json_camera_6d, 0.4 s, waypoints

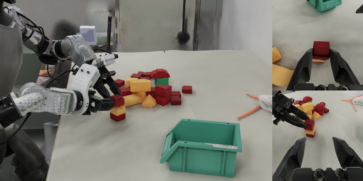R -86 31 995, 53 5 84, 81 24 -53, 51. L -61 18 1100, 58 72 -37, -72 25 -65, 31. Camera 516, 0 -92 -39
{"right": {"position": [-0.086, 0.031, 0.995], "rotation": [0.231, -0.969, -0.086, 0.813, 0.241, -0.530], "gripper": 0.051}, "left": {"position": [-0.061, 0.018, 1.100], "rotation": [0.379, -0.642, -0.667, -0.718, 0.251, -0.649], "gripper": 0.031}}

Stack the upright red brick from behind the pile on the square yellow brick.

{"right": {"position": [-0.086, 0.031, 0.995], "rotation": [0.232, -0.969, -0.084, 0.813, 0.241, -0.530], "gripper": 0.052}, "left": {"position": [-0.058, 0.022, 1.107], "rotation": [0.377, -0.643, -0.667, -0.716, 0.254, -0.650], "gripper": 0.000}}
